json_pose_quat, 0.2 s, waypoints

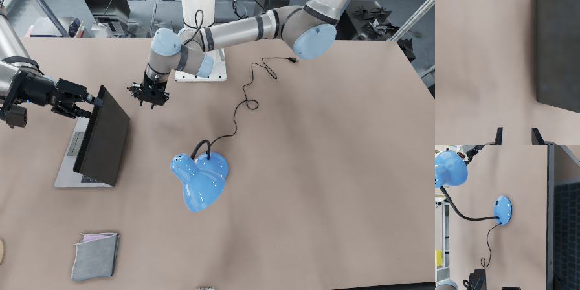R 459 -313 230, 3 76 -65, -3 -65 -76, 87. L 320 -230 77, 3 -45 -89, -3 -89 45, 40. Camera 803 6 704, -42 7 -91, 6 100 5
{"right": {"position": [0.459, -0.313, 0.230], "rotation": [0.421, -0.907, 0.018, -0.007], "gripper": 0.087}, "left": {"position": [0.320, -0.230, 0.077], "rotation": [0.231, 0.973, -0.010, 0.018], "gripper": 0.040}}

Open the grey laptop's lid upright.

{"right": {"position": [0.461, -0.289, 0.229], "rotation": [0.421, -0.907, 0.017, -0.006], "gripper": 0.088}, "left": {"position": [0.322, -0.224, 0.081], "rotation": [0.231, 0.973, -0.010, 0.019], "gripper": 0.080}}
